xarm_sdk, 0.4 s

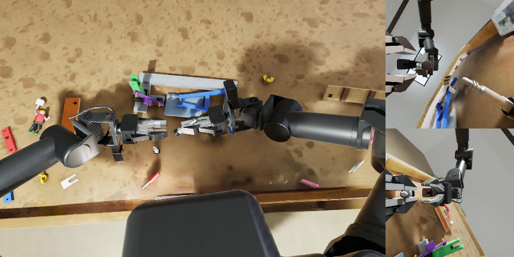R 371 -9 171, -6 99 -11, 88 0 -47, 13. L 372 66 175, -7 -99 -11, 86 -1 -51, 38. Camera 146 -2 848, 30 -4 -95, -11 -99 0
right.set_servo_cartesian([370.6, -8.9, 171.1, -102.7, -60.9, 14.7])
right.set_gripper_position(102)
left.set_servo_cartesian([371.6, 65.7, 174.5, -102.2, 58.7, 165.2])
left.set_gripper_position(301)

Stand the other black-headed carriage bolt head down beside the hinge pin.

right.set_servo_cartesian([353.6, -35.1, 136.0, -140.6, -58.8, 47.4])
right.set_gripper_position(0)
left.set_servo_cartesian([373.7, 80.4, 174.9, -103.1, 58.6, 164.9])
left.set_gripper_position(311)
